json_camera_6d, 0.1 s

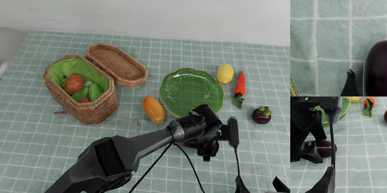R 299 227 599, -1 -55 84, 100 8 6, 99. L 205 156 754, 24 44 87, -10 90 -43, 59. Camera 739, 0 -57 -82
{"right": {"position": [0.299, 0.227, 0.599], "rotation": [0.098, -0.833, -0.544, 0.995, 0.076, 0.062], "gripper": 0.099}, "left": {"position": [0.205, 0.156, 0.754], "rotation": [0.964, -0.016, -0.265, -0.102, 0.899, -0.426], "gripper": 0.059}}

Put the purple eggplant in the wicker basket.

{"right": {"position": [0.299, 0.227, 0.599], "rotation": [0.097, -0.833, -0.545, 0.995, 0.076, 0.061], "gripper": 0.099}, "left": {"position": [0.204, 0.158, 0.758], "rotation": [0.967, -0.023, -0.253, -0.094, 0.892, -0.442], "gripper": 0.016}}
